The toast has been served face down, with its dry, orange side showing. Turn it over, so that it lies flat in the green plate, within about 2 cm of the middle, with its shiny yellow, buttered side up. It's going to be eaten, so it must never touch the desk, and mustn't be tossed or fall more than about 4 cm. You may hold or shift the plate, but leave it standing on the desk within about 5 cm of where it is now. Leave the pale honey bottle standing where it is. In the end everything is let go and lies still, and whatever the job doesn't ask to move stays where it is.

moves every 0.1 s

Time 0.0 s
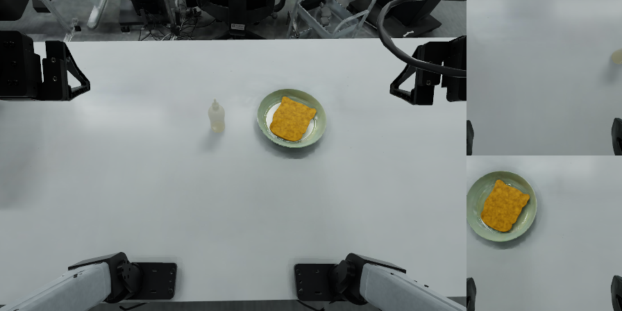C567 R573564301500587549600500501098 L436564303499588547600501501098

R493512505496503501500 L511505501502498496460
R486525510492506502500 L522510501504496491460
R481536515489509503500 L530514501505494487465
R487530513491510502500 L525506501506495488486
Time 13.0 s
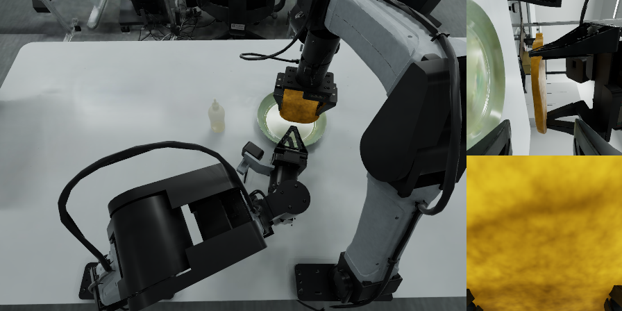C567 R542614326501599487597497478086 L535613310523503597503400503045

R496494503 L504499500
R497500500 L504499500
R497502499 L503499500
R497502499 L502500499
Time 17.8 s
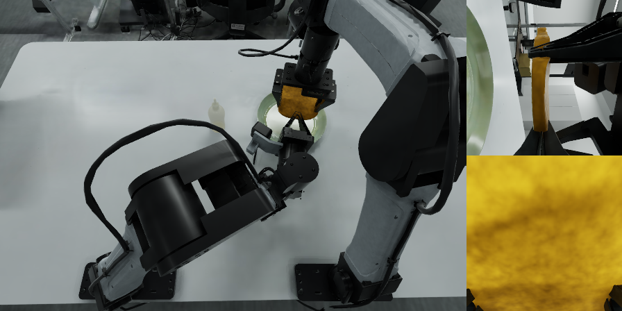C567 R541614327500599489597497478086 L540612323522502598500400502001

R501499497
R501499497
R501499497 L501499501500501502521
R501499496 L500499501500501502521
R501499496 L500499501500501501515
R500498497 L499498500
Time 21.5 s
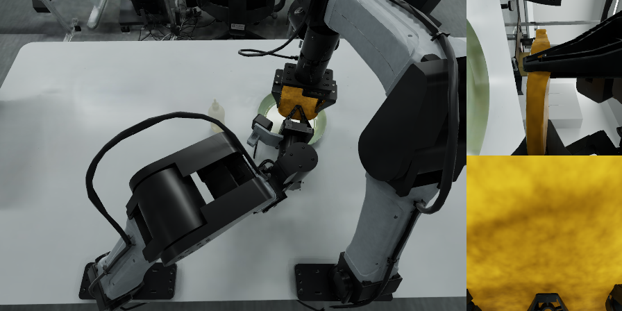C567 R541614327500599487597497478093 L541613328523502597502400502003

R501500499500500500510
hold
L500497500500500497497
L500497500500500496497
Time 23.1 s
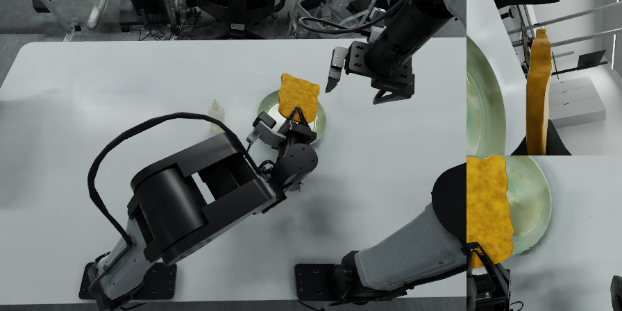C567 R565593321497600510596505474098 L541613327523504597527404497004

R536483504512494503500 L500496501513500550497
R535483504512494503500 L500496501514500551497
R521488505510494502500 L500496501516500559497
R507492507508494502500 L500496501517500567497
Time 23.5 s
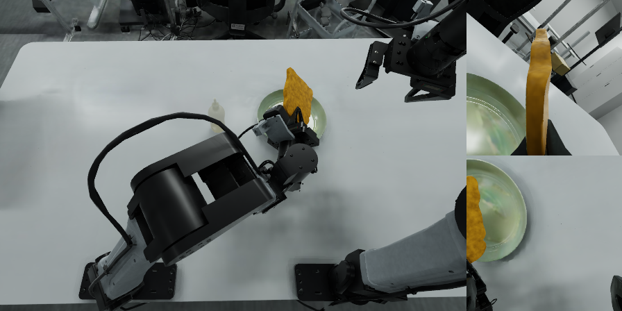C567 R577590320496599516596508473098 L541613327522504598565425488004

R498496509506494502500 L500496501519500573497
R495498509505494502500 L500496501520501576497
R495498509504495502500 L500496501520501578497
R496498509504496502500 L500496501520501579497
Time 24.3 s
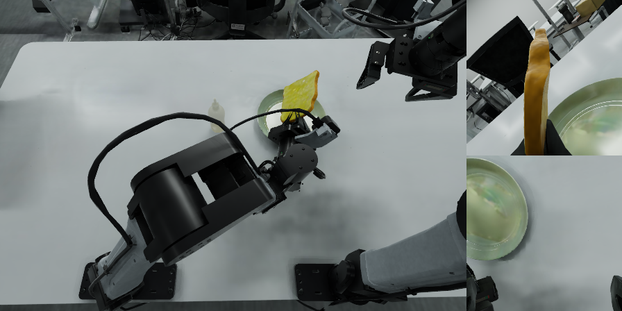C567 R577589320495598517597509476098 L542613327520502598570570484004

R497497509504497501500 L501495501520501579497
R497497509504497501500 L501495501520501578497
R497497508504498501500 L501505501508503558497
R497498507503498501500 L501515501495503538497
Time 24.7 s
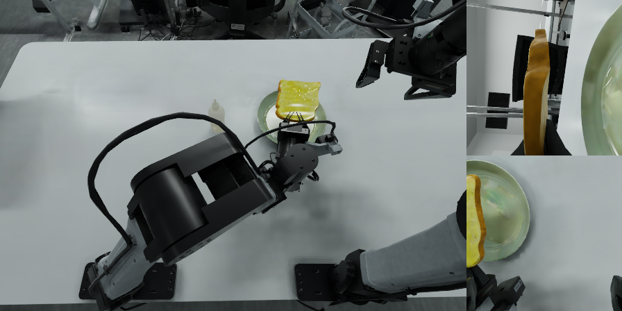C567 R576589321494598519597510478098 L542615327520503598513599494004

R498498505 L501519501486502521497
R498498504 L503513501484502510497
R499499504 L505501503486501502497
R499498504 L507490504491501497497
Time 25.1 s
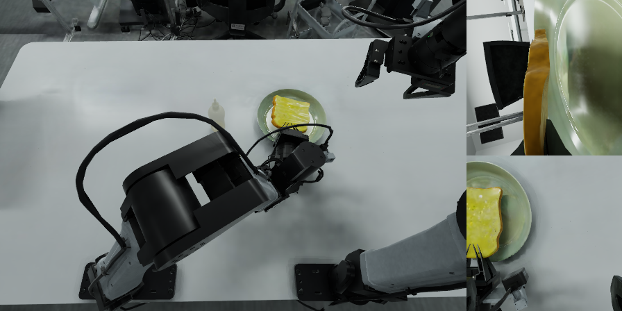C567 R576589321494598519597510479098 L541628326519525595487596477004

R499499504 L507488504492500495497
R499499504 L506488504493500494497
R499499504 L506486505493500494497
R499499504 L506484506494500493497
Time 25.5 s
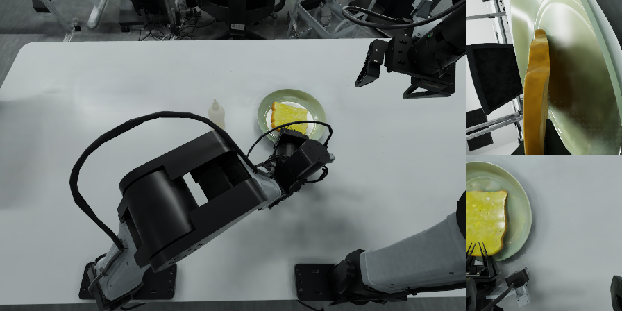C567 R576589321494598519597510479098 L541631325518533593485594469004

R499499503 L506485506493500494497
R500499503 L505489506493500494497
R500499503 L504488505494500495497
R500499502 L503488505496500495497
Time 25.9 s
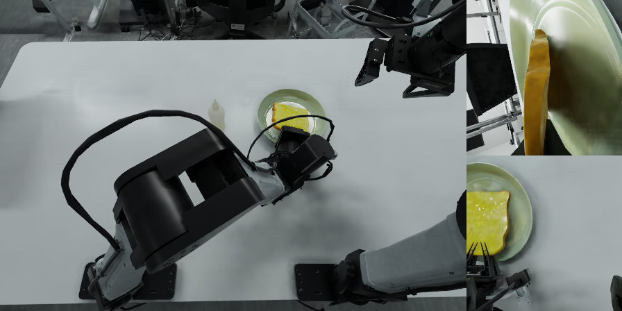C567 R576589322494598520597511479098 L542631325517538591487592464003

R500499502 L502488504497500496497
L502488504498500496497
L502488504498501497497
L502488504498501497497
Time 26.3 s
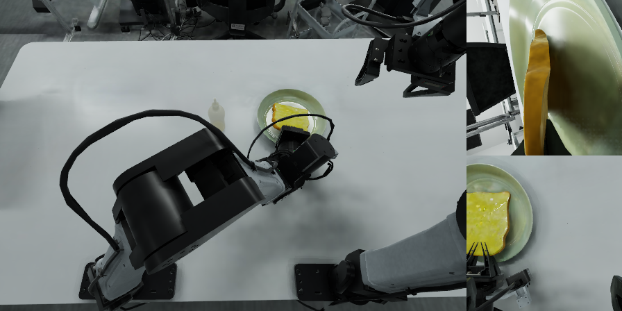C567 R576588322494598520597511479098 L542631325517538591488592463004

L502488504498501497497
L502488504498501497497
L502488504499501497497
L502488504499501497497
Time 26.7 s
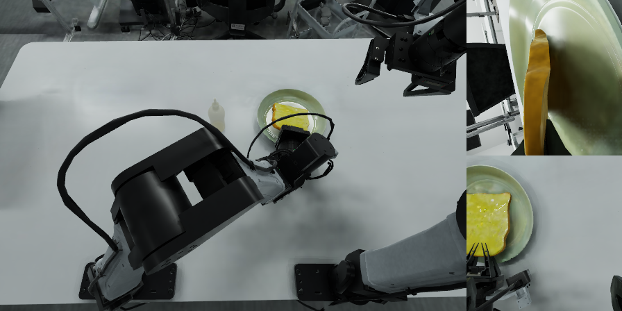C567 R576588322494598521597511479098 L542631326517539590488592463004

L502489504499501497497
L503489503499500497497
L503489503500500497497
L503489503500500497497
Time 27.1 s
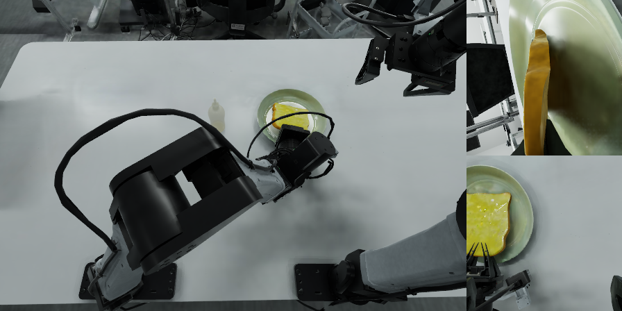C567 R576588322494598521597511479098 L542631326517540590487592462004

L502489503500500497497
L502490503500500497497
L502490503500500497497
L502489503500500497497
L502490503500500497497
L502490503500500497497
L503489507500500497497
L504488511500500497497
L504488510495500498514
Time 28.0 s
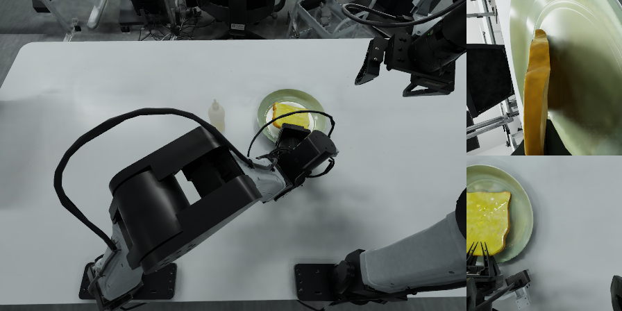C567 R576588322494598520597511479098 L542630326518541590487591461005

L503490508491500499512
L502492504487500500529
L502490502485500500520
L501487501485499499521
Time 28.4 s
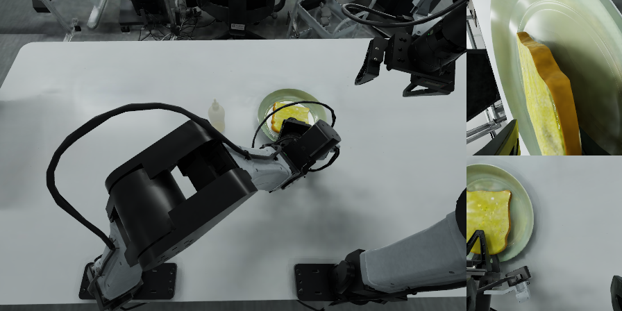C567 R576588322494598520597511479098 L543632327516553583483585450037

L501485501484499499511
L498486495487498499506
L496487490490498499500
L495488486492498498500
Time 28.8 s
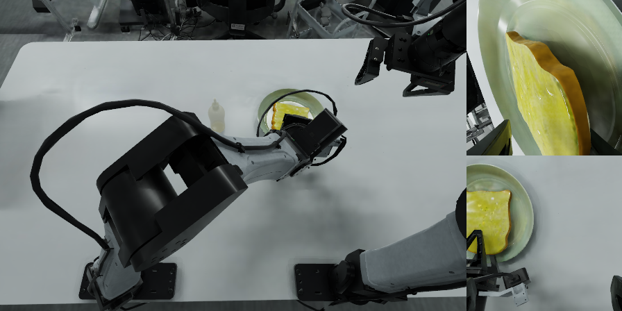C567 R576588322494598520597511479098 L542632326514564576482577439045

L497486485494499498500
L498484485495499497500
L499484484495499497500
L500476482497499496500
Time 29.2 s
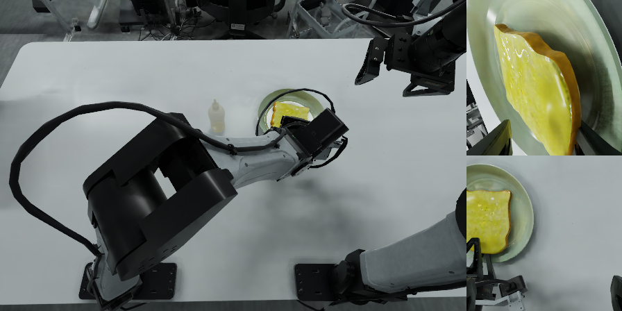C567 R576588322494598520597511479098 L540631322512568572482573434045

L499470480498499497500
L498464479500499496500
L496462479500499497500
L494464480
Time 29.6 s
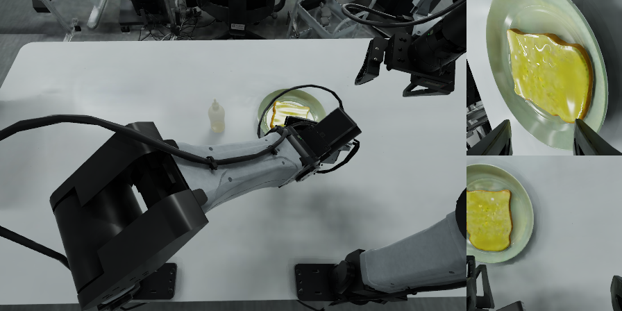C567 R576588322494598520597511479098 L541622316515569571483572433045

L492467480
L493476486
L494483492
L496488498502498499500
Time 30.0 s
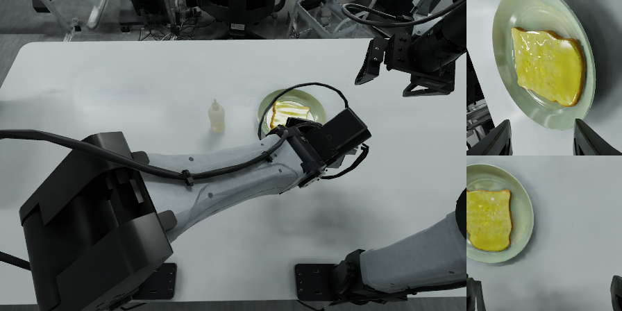C567 R576588322494598520597511479098 L540617312514570570482571432045

L497490500502498498500
L498489501502498498500
L498489501502498498500
L498489501502498498500
L499488501503498498500
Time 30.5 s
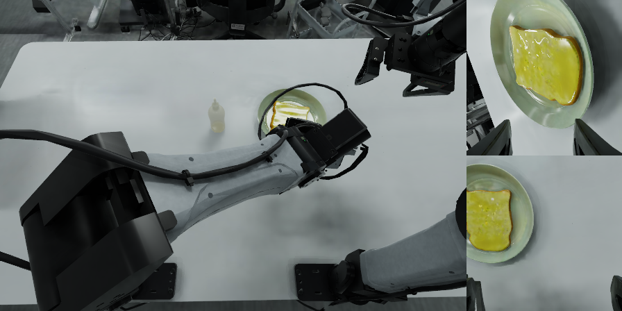C567 R576588322494598520597511479098 L539617312514570570482571432045

L499488501503498497500
L499489501502498497500
L500490500502499498500
L500491500502499498500
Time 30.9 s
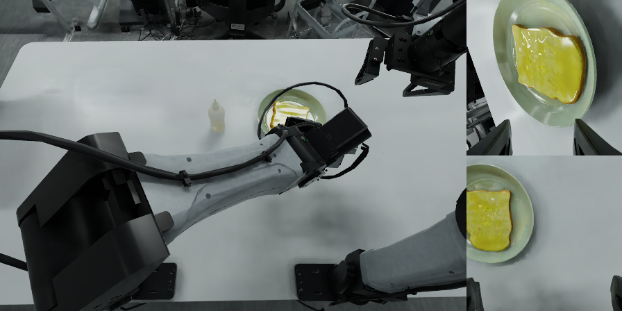C567 R576588322494598520597511479098 L539616312514570570482572432045

L500492500
L500492500502499498500
L500492500502499498500
L500492500
L500492500
L500493500
L500495500
L500498500
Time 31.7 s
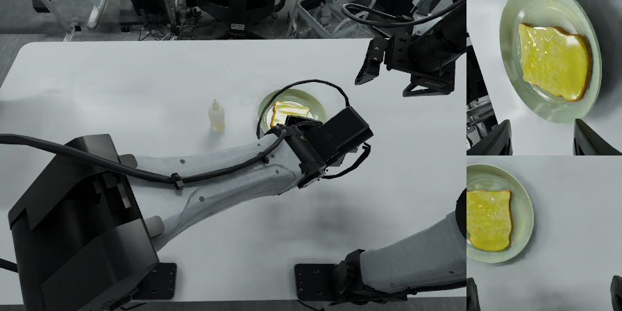C567 R576588322494598520597511479098 L539614312514569571484573433045

hold
hold
hold
hold
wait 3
